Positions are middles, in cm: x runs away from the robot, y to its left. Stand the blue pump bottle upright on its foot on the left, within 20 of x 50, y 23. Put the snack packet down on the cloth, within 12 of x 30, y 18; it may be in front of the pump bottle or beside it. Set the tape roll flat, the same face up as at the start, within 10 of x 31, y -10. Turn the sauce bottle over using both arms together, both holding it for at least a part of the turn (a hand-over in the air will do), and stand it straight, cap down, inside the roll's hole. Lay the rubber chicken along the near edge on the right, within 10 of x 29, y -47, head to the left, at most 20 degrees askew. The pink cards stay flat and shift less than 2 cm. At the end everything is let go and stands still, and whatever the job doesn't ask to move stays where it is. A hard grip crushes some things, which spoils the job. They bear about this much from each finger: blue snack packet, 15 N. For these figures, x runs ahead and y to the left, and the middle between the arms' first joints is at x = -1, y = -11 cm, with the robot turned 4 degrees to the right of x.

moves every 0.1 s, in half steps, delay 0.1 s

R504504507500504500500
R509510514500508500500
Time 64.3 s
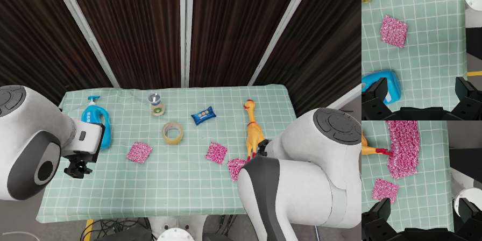C564 R557649275498600497491497400085e548562159 L431644286499600501492501400085e424562167

R519524533500522500500
R528538548499532498500
R538554564497542499500
R542564575496548500500
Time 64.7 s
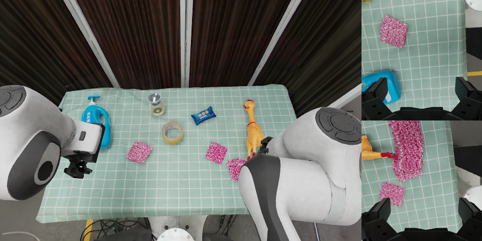C564 R560651279498600501479500402085e547560163 L431644286499600501492501400085e424562167

R533554564493538500500
R532552565493540500500
R529552569494542502500
R531556575496550500500
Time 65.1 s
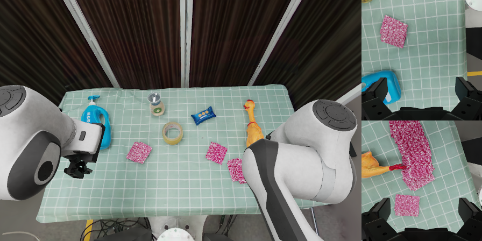C564 R565658287499600500460500408085e548556176 L431644286499600501492501400085e424562167

R534562580496554500500
R522550562495540503500
R523554563495542503500
R524556568497546502500
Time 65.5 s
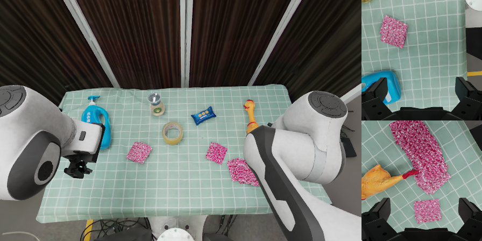C564 R570665296499600500441499419085e549554189 L431644286499600501492501400085e424562167

R528562575498554501500
R528568579497556502500
R530572578497558502500
R531574580497558502500
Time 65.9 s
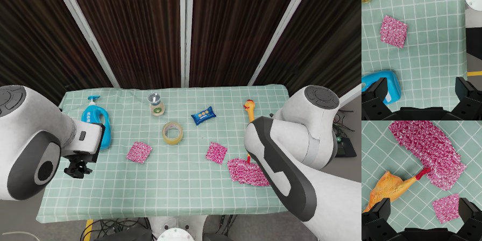C564 R574672305500600501422500438085e552554202 L431644286499600501492501400085e424562167

R530574581497558502500
R528572579497558499500
R526570576497556499500
R525568569497552499500
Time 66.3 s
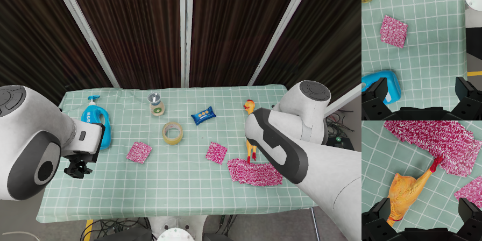C564 R577681315499600501407499463085e555557216 L431644286499600501492501400085e424562167

R526564564497550499500
R527560558497546499500
R528552551498540497500
R525546543498534497500
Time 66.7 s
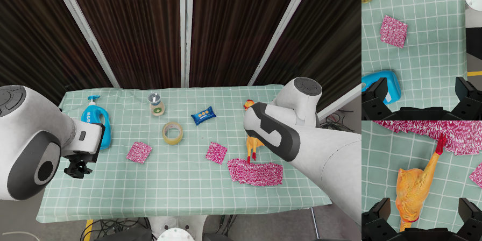C564 R580688323499600501401499486085e558560226 L431644286499600501492501400085e424562167

R521540537498528497500
R517534532498522497500
R515530528498518497500
R513528525498516497500
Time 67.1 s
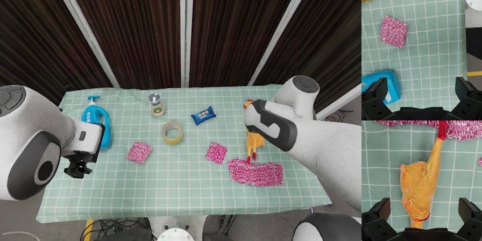C564 R582692327499600501400499498085e560563232 L431644286499600501492501400085e424562167

R510524520498514497500
R510524520498514497500
R510524520498514497500
R509524518498512497500
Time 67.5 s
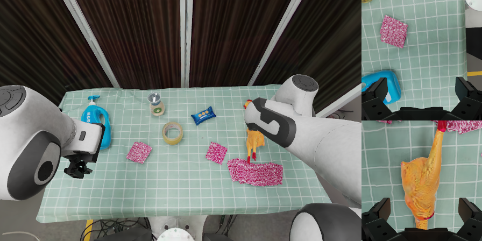C564 R583693329499600500400499504085e560564234 L431644286499600501492501400085e424562167

R508522516498508497500
R506520513498506497500
R504518510
R503516508
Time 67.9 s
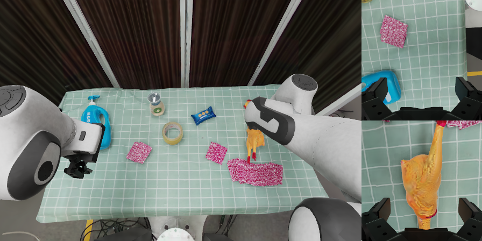C564 R583694330499600500400499507085e561565235 L431644286499600501492501400085e424562167

R503514508
R504514507
R504514507
R504510507
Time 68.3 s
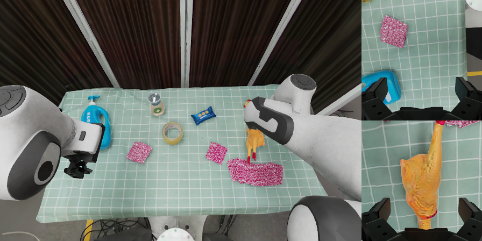C564 R583695330499600500400499508085e561566236 L431644286499600501492501400085e424562167

R502506503
hold
hold
R502496499
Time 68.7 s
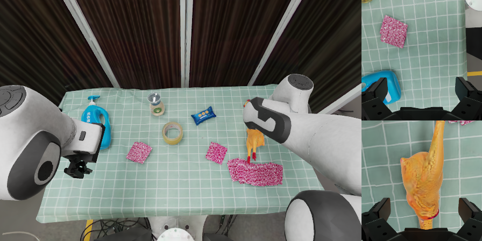C564 R584697331500600499400500508085e561567237 L431644286499600501492501400085e424562167

R501496497
R501496497
R500496496
R500496496
R500496496
R500496496
R500496496
R500496496
R500496496
R500496496
R500496496
R500498496
R500498496
R500498496
R500500496
R500500496
R500500496
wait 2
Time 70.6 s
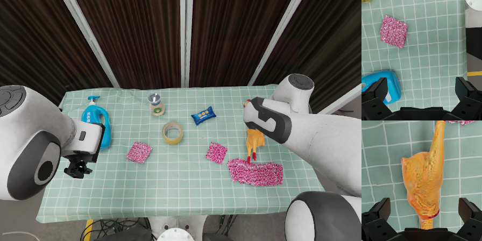C564 R584696331500600499400500508085e561566237 L431644286499600501492501400085e424562167

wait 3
R500514500
R501528502
R501554502
R504570507
R505574511
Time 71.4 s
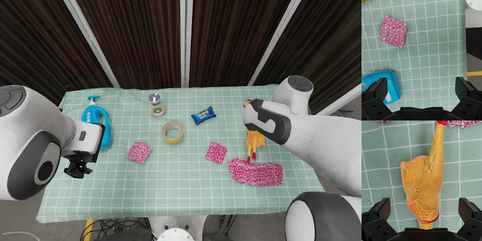C564 R583699329500600499400500508085e561567238 L431644286499600501492501400085e424562167

R505576516
R506570517
R506560520
R506552520
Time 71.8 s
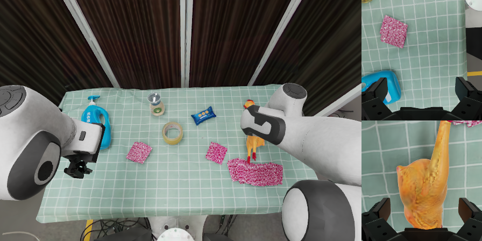C564 R583707328500600498400500508085e562570242 L431644286499600501492501400085e424562167

R507542522
R507538522
R505536523
R505538523
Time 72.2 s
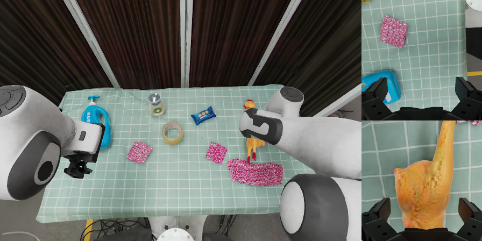C564 R584710328500600498400500508085e562571244 L431644286499600501492501400085e424562167

R506540525
R506540525
R506534525
R506528525
